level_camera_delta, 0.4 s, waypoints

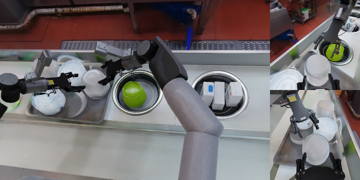R -255 733 489, -82 56 7, 9 0 100, 69. L -360 734 464, 67 63 40, 52 -1 -86, 69. Camera 961, -14 87 48, 99 16 0

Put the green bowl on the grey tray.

R501436500500500500501 L500436501501500500501
